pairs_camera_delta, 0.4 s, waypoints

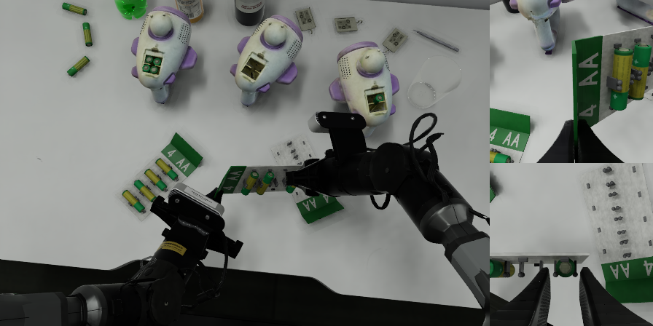R 98 23 758, -43 7 90, 90 -1 44, 20. L -47 54 743, 34 -55 76, 87 49 -3, 1. Camera 863, 0 -25 -97

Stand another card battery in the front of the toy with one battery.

R: position x=-5 y=+2 z=+11 rotation rx=+0.5 ry=+0.0 rz=+0.3 grip=-1 | L: position x=+0 y=+0 z=+0 grip=-1
